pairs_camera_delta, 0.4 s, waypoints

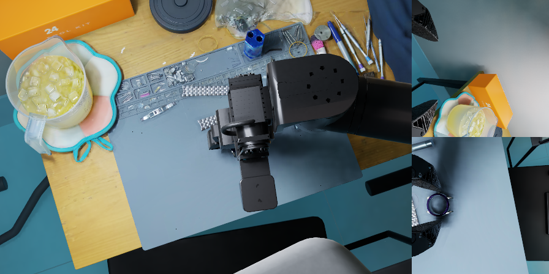R 56 8 962, 0 17 99, -99 13 -3, 49. L -452 22 802, 16 -68 71, 97 22 -1, 92. Camera 962, 0 -16 -99

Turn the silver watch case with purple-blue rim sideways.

R: position x=+0 y=+0 z=-2 rotation rx=+0.1 ry=+0.2 rz=+0.1 grip=-17
